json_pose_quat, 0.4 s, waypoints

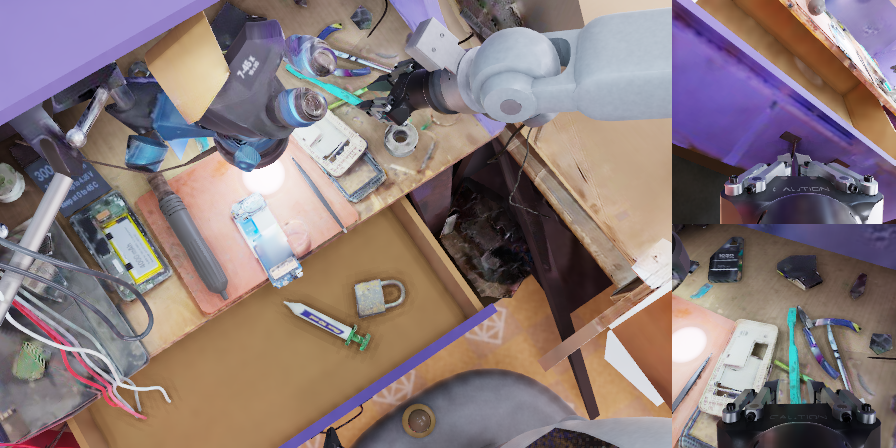R 568 -156 50, 52 26 -82, 44 -90 -1, 32. L 212 139 -78, 78 -42 -46, -1 -74 67, 6. Camera 226 121 1025, 21 -14 -97, -55 -83 0
{"right": {"position": [0.568, -0.156, 0.050], "rotation": [0.072, -0.928, -0.216, -0.295], "gripper": 0.032}, "left": {"position": [0.212, 0.139, -0.078], "rotation": [0.324, 0.840, 0.154, 0.408], "gripper": 0.006}}

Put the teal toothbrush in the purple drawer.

{"right": {"position": [0.570, -0.156, 0.024], "rotation": [0.068, -0.930, -0.209, -0.296], "gripper": 0.026}, "left": {"position": [0.213, 0.139, -0.078], "gripper": 0.000}}
